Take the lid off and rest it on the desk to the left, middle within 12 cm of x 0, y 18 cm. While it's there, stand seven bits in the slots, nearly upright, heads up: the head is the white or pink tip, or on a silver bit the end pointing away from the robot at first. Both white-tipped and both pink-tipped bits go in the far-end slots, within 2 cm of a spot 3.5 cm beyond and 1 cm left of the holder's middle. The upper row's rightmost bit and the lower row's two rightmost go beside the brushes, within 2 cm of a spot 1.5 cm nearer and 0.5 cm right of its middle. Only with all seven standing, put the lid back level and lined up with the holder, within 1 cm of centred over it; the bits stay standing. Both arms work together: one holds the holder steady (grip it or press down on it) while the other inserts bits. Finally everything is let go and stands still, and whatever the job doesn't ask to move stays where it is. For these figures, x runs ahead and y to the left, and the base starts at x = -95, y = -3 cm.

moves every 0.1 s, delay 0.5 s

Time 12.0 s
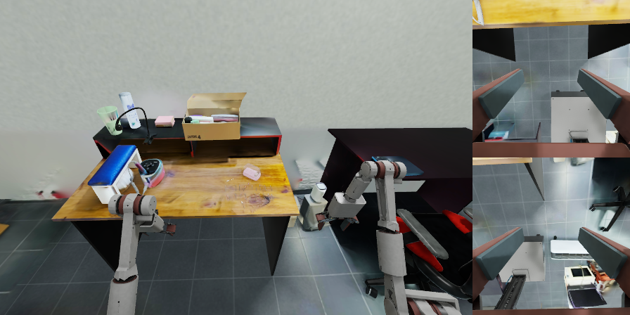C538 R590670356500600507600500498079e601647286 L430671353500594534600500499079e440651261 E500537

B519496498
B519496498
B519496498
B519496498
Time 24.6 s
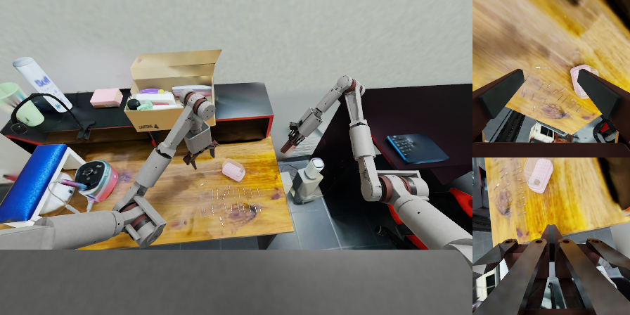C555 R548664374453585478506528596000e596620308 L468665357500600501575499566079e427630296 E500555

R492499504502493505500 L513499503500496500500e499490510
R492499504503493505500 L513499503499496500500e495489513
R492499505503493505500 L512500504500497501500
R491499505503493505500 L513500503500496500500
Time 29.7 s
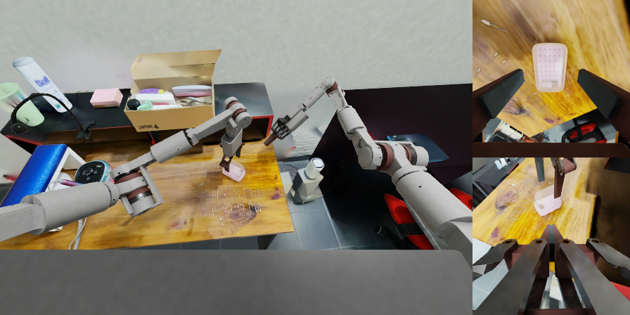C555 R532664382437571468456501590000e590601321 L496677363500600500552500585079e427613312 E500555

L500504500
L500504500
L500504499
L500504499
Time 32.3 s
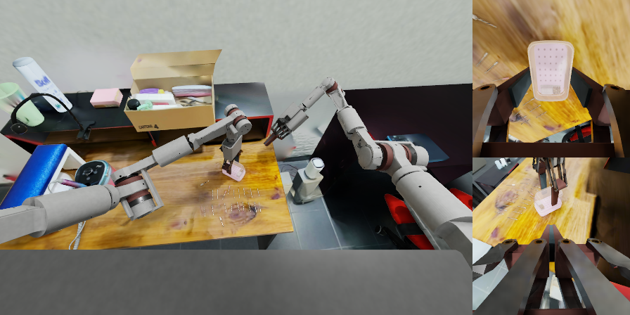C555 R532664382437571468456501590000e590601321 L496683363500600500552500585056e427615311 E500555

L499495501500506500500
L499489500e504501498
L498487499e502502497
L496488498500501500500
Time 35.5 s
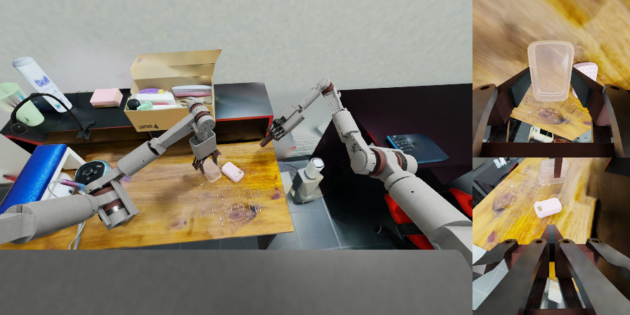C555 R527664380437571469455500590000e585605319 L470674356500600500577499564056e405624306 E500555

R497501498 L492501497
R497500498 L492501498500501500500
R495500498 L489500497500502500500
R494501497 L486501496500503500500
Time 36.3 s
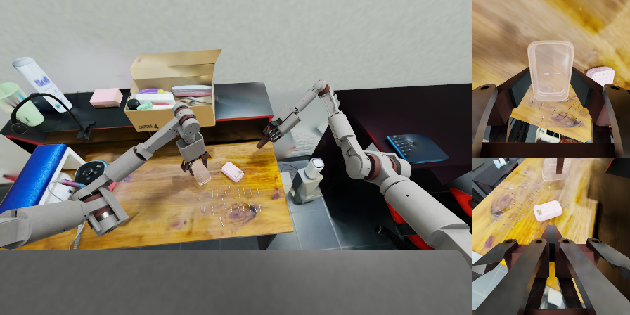C555 R523665379437571469455500590000e583607317 L460675354500600500581500559056e398627302 E500555

R497500498 L492500498
R497500498 L491500498500502500500
R495500497 L488501497
R494500497500500500500 L486501496500502500500
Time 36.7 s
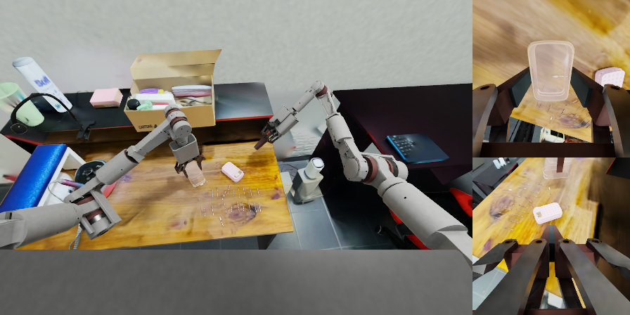C555 R520665377437571469456500590000e582609316 L453675352500600500583500556056e392628300 E500555

R494501497 L485501496500503500500
R495501497 L485501497
R495501497 L486501497500502500500
R494501497 L486501496500503500500
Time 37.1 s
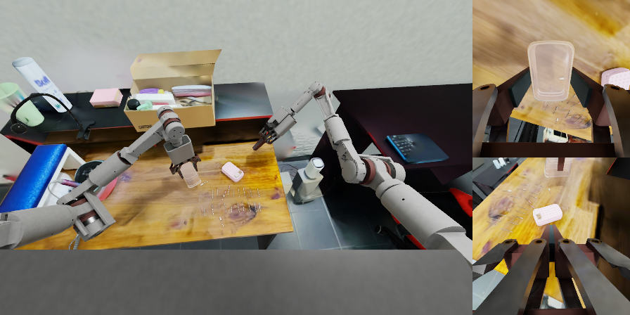C555 R519665376437571469456499590000e580610315 L449675351500600500585500553056e388628299 E500555

R496500498e493500498 L491501497e496503495
R496500498e493500498 L491500498500501501500e496503495
R494499498 L489500497500502500500
R495501497 L487501497
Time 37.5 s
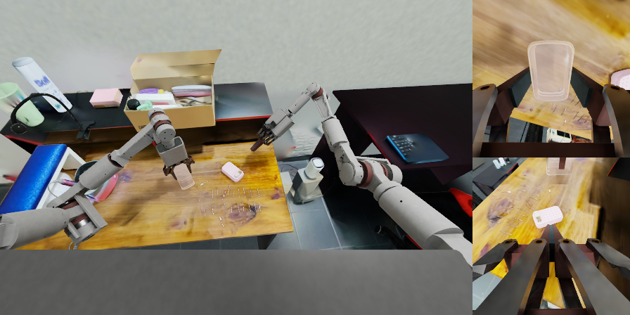C555 R517665375437571469455499589000e579611314 L443676349500600500587500550056e383629297 E500555

R494501497 L485501496500502500500
R494500497 L486501496500503500500
R494500497 L486501496500503500500
R495501497 L486501496
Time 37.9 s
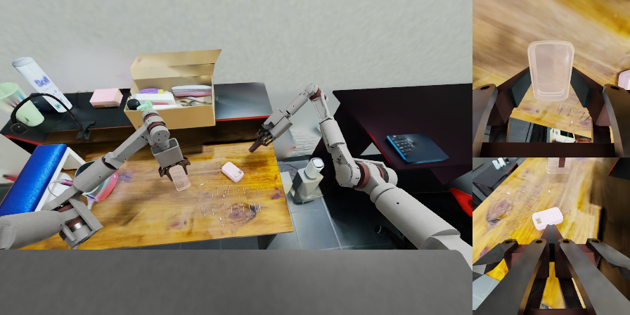C555 R515666374437571469456500590000e577612313 L439676348500600500588500547056e379629295 E500555

R497501498 L491500498
R497501498 L491500498500502500500
R495501497 L488501497
R494502497 L486501496500502501500
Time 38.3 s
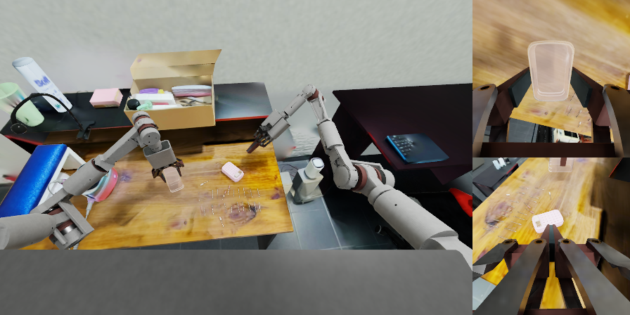C555 R512666373437571469455499589000e575613312 L433677346500600500590500544056e374629292 E500555

R495502497 L486501496500503500500
R495502497 L486501497
R495502497500500499500 L485501496500502500500
R495502497 L486501496
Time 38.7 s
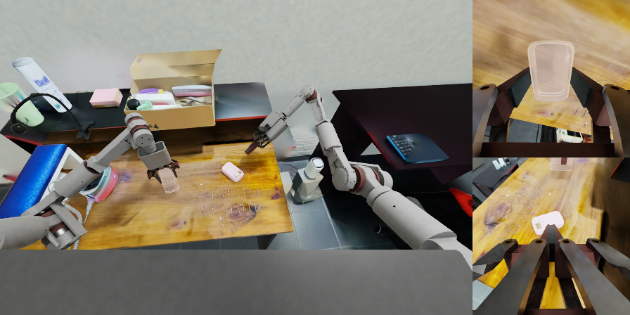C555 R511666372437571469455499589000e575613311 L429677346501600500591500542056e370629291 E500555

R497501499 L491501498500501501500
R497502499 L494505499
R496503498 L495508498500502500500
R496503498 L494509498
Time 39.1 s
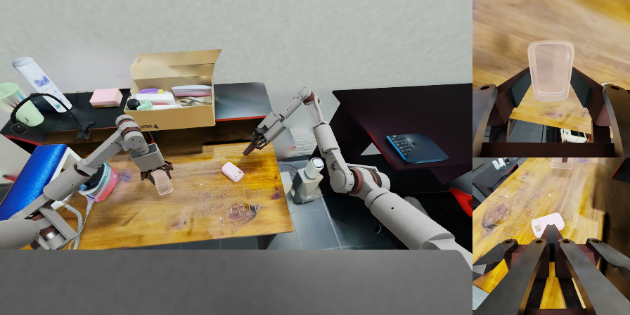C555 R508667371437571469455499589000e573614310 L422677344501600500592499538056e365628288 E500555

R497503498 L494508498
R497503498 L495508498
R497503498 L496507498500501500500
R497502498 L496506499
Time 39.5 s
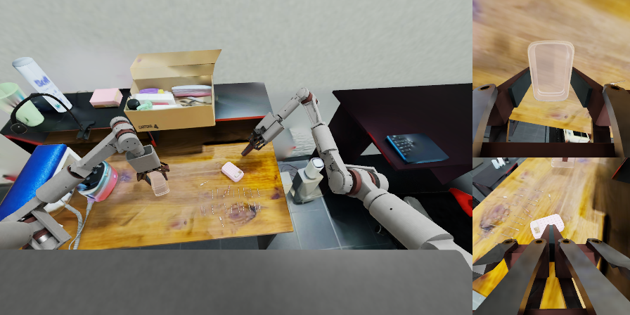C555 R507668370437571469455499589000e572615310 L420679343501600500593499536056e361628285 E500555

R498502499 L496505499
R498502499 L496505499499501500500
R498502499 L497504499
R499501499 L498502499
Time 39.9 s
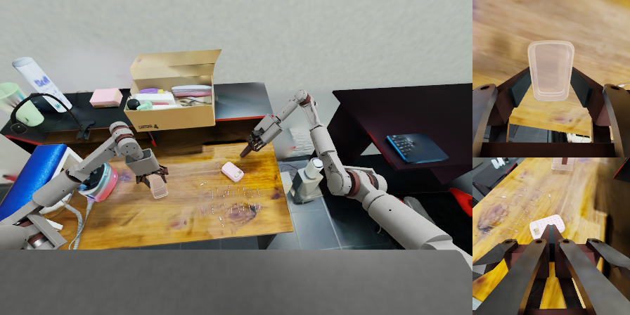C555 R505669370437571469455499589000e572616309 L418683342501600500594499535056e359628283 E500555

R499501499 L499502499
R498503499 L499502500
R497504498 L500502500
R497503498 L500502500
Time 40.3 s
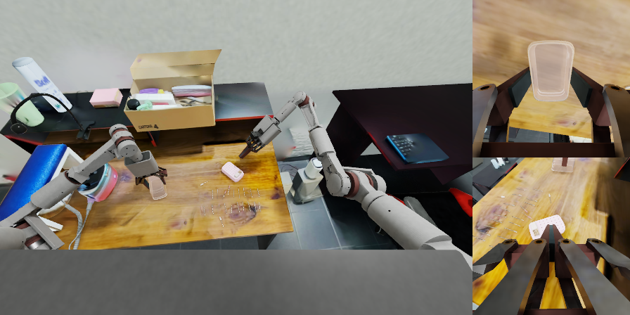C555 R504670369437571469455499589000e571616309 L416685342501600500594500534056e358629282 E500555

R498503499 L500502500
R498503499 L500502500
R498503498 L500502500
R497503498 L500502500
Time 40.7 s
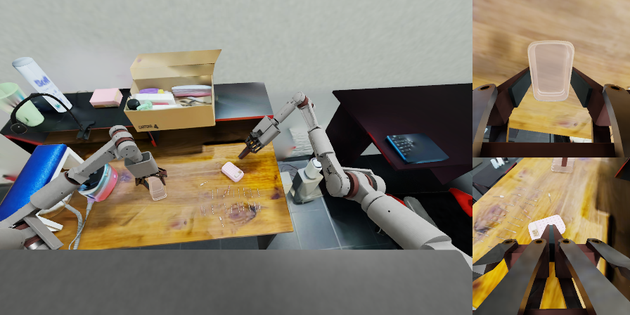C555 R504671369437571469455499589000e571616308 L416686342501600499594500534056e358629282 E500555

R497504499 L500502500
R498503499e503499502 L500502500
R499501499
hold
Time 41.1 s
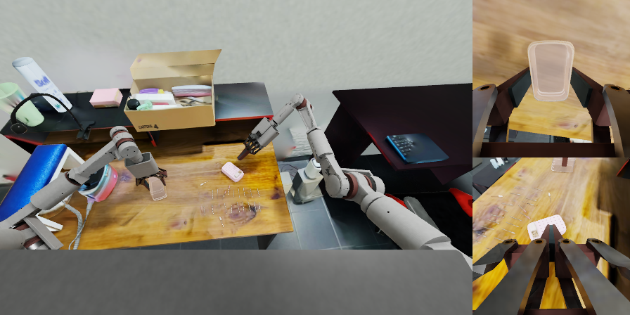C555 R503673368437571469455499589000e570617308 L416687342501600500594500534056e358629281 E500555

hold
hold
hold
hold
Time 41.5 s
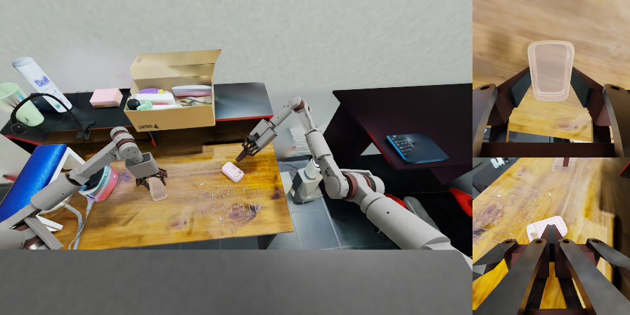C555 R501674368437571469454499589000e570617308 L416687342501600500594499534056e358629281 E500555

R498505498 L500500500500500500523
R496509496 L500500500500500500523
R497508495 L500500500500500500517
R498506497 L500495500
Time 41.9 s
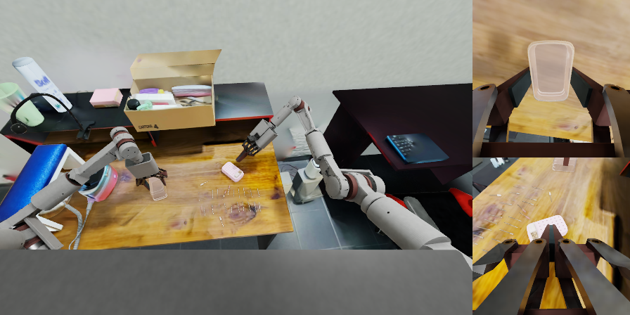C555 R502674368437571469455499589000e571617307 L416687342501600500594499534056e358629281 E500555

R498506498 L500491500
R498504498 L500490500
R499504498 L500491500
R499504498 L500492501
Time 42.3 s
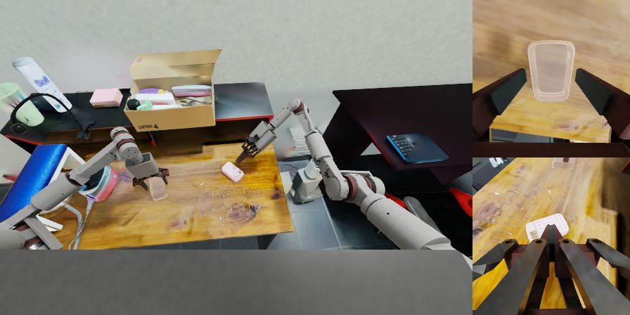C555 R501677367437572469455500590000e570618307 L416688342501600500594500534077e358629281 E500555

R499503498 L500493501
R499502499 L500494501
R499502499 L500494500
R500503499 L500495500
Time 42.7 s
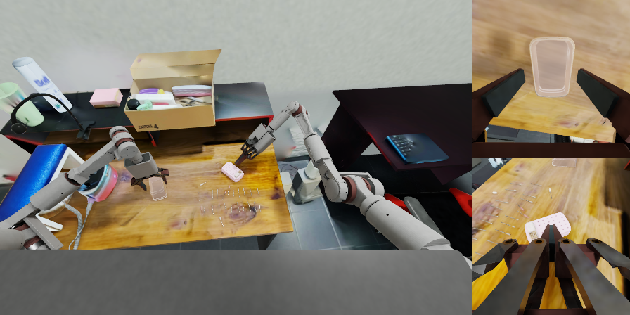C555 R500679366437571469456500590000e570619306 L416685341500600499594500534077e358629282 E500555

R500503500 L500495501
R500502500 L500495500
R500502500 L501495500
R500502500 L500495500
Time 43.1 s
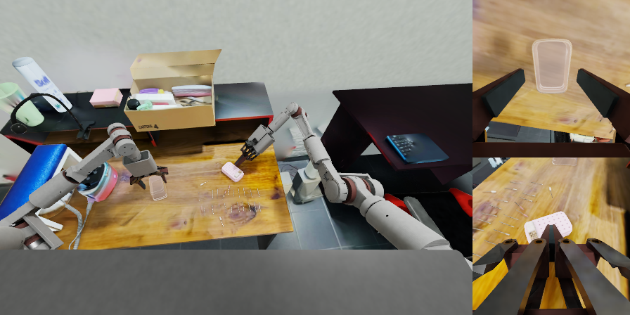C555 R500680366437571469456500590000e570619306 L416683341500600499594500534077e358628282 E500555

R500502499 L500495500
R500502499 L500495501
R500502500 L500495501
R500503500 L500495500
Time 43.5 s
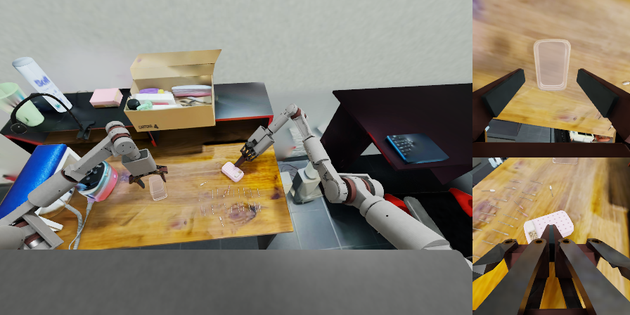C555 R500682365437571469456500590000e570619306 L416681341500600499594500534077e358628283 E500555

R500503500 L500495500
R500502500 L501496500
L500497501
L500499500
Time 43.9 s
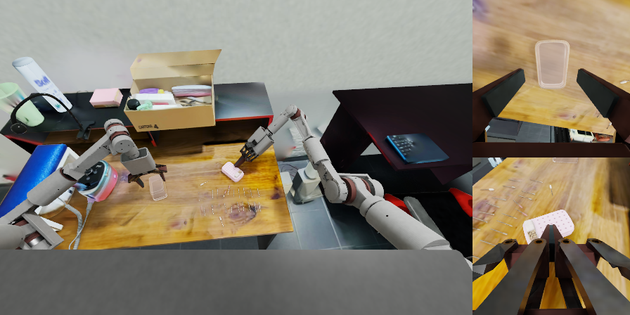C555 R499682365437571469456500590000e570619306 L415679341500600499594500534077e358627284 E500555

hold
hold
hold
R500501500
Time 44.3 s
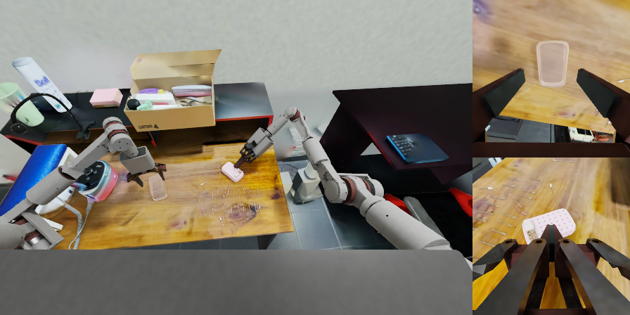C555 R499683365437571469456500590000e570619306 L415678341500600499594500534077e358627284 E500555

R500503500
hold
hold
hold
